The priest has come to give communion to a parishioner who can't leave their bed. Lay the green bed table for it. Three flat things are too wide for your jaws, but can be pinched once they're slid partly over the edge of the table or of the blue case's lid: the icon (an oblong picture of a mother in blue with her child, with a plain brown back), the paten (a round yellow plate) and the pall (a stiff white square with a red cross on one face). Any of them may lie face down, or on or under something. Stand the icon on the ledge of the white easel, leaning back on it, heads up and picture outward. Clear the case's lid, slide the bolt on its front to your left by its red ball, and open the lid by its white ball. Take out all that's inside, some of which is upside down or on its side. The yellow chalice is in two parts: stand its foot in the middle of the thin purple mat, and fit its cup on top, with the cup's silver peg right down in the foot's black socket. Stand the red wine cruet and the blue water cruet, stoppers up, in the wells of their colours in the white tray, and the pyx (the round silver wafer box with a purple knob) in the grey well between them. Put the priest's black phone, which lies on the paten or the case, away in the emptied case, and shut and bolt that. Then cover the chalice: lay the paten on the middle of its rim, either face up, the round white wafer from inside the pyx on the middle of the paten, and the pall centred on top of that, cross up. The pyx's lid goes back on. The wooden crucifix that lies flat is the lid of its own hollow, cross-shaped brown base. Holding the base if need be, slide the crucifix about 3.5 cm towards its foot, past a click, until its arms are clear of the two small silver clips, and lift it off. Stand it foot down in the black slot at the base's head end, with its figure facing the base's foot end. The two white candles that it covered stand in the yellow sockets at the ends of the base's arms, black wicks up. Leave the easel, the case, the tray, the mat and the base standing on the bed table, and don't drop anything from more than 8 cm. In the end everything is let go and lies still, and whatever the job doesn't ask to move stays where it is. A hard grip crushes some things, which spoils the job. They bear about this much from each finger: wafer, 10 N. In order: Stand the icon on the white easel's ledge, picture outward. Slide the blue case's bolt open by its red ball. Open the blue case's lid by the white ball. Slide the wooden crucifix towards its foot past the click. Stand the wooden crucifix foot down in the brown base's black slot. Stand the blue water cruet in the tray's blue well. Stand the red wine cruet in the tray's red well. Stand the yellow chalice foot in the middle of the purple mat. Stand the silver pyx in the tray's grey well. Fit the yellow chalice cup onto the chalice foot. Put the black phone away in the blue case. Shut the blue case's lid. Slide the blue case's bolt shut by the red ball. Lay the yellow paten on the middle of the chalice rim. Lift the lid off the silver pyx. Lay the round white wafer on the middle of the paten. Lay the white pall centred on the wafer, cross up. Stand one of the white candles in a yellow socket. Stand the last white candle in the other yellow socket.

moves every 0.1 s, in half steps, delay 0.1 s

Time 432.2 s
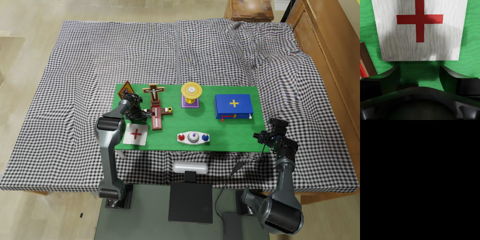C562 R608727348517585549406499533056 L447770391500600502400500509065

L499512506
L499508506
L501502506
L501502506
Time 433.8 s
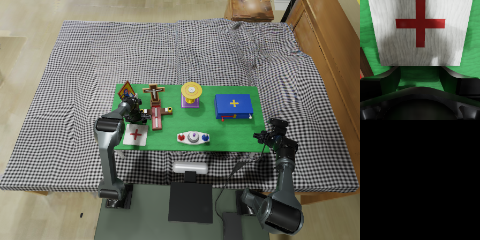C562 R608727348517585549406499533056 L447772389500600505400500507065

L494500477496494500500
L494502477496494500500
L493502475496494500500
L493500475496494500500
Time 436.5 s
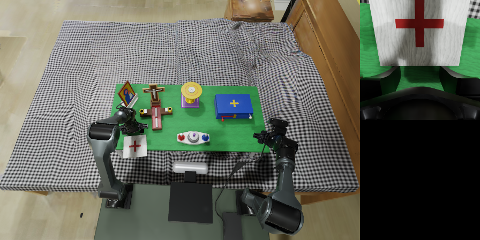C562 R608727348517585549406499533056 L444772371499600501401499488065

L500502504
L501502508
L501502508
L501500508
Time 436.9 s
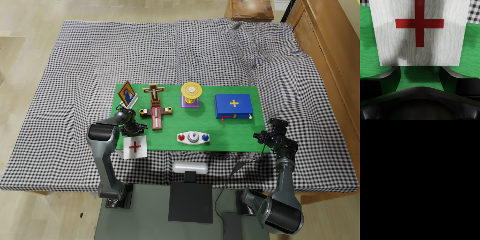C562 R608727348517585549406499533056 L444772370499600502401499487065

L501500508
L501500508
L501500508
L501500506
hold
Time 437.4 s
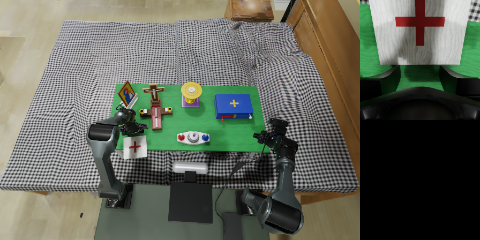C562 R608727348517585549406499533056 L444772371499600503401500487065

hold
R476506498504496504495 L501480512
R451512497507494507495 L500460522
R429518497513492511495 L487440511504500502500
R418516500517492514495 L475428492508498503500
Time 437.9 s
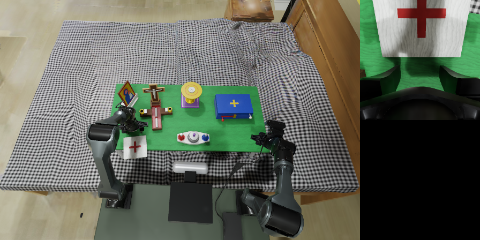C562 R604728346514585550405498530052 L444769374499600505401500487065

R422514502518494516495 L468428481510498503500
R422514504518494518495 L459434470513496505500
R420514504516494521495 L452438463517494506500
R418514502516494523495 L446438459521492506500
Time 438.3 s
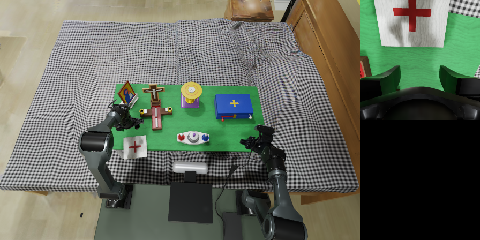C562 R591732345504582557404488524044 L439757372497599513401499484065

R444508504514496517495 L463458473517496504500
R442508506512496517495 L464460481519494504500
R434510506512496521495 L460454480523494506500
R420514504511496525495 L451444475529492507500
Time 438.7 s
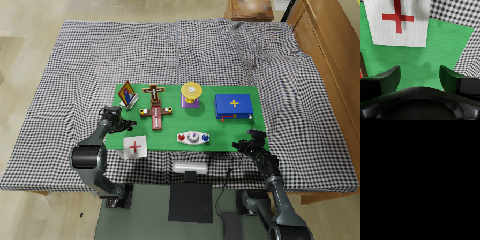C562 R580734344494579561404478519037 L432748366494597522402499480065

R416514502509496527500 L445440475531492507500
R416514502507496529500 L446440477531492507500
R416514502505496530500 L446440479531494507500
R444510505502498520500 L465462489521498506500
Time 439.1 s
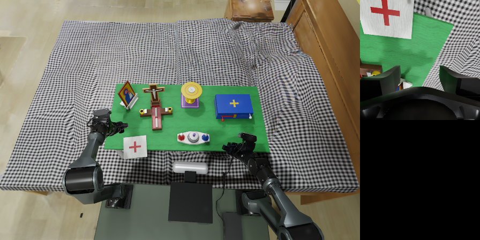C562 R566737342480575563408464514034 L423738361489592537404499473065

R444510505500500518500 L465460491519498506500
R436512504498500520500 L463454490521498506500
R422518502496500524500 L452444485523496506500
R446512505500500516500 L467462491516498502500
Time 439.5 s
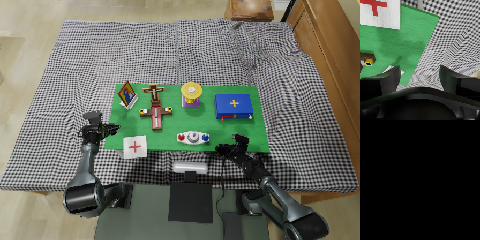C562 R555739341471573561412454513034 L416730357484587546405498470065

R444512505498502516500 L484484502508502501500
R434514504496502519500 L499500510
R420516502494502523500 L501504514
R416514504496504522500 L501504514
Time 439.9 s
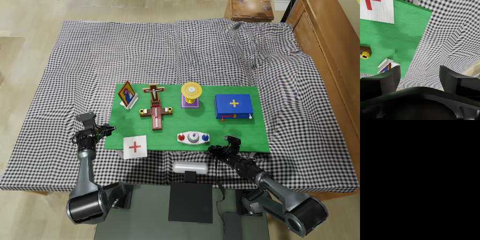C562 R545743340463573558416447514034 L413726355483585550405499469065

R414512506496506522500 L501504514
R413508511498508522500 L499504514
R411504511498508524500 L499502512
R409504511500508524500 L499502510
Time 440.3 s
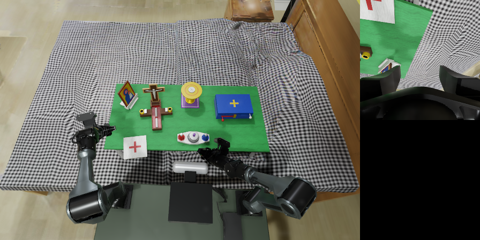C562 R531747338457572554422440519034 L413726355483585550405499470065

R410504509500510524500 L499500506
R408502509502508522500 L498498504
R406500509504510524500
R406500509504510524500
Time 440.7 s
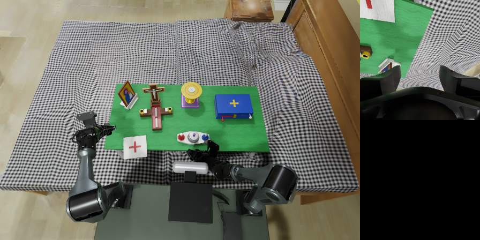C562 R518752337453570553430434525034 L413727356484585551405499470065

R406498509507512525500
R404496509507512525500
R406494509507512527500
R404492509509512529500
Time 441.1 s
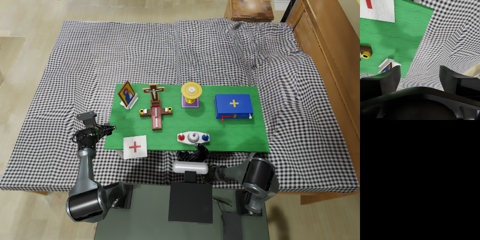C562 R504756336450567555438428530034 L413727356484585551404499470065

R404490507509512529500
R404488507509510531500
R404486507511510533500
R404482507511510533500
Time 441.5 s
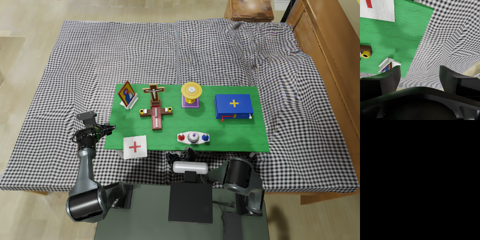C562 R490761335446561558448422534034 L413726356484584551404499470065

R406478505511510533500
R428468507511508527500
R438466508511506525500
R445462511511504525500
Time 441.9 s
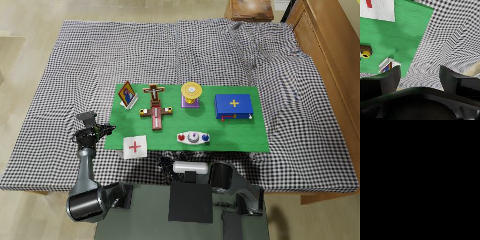C562 R479765334444555562458417536034 L413726356484584551404499470065

R447460509511504525500
R451456509512504523500
R455454508512502521500
R459452510512502521500
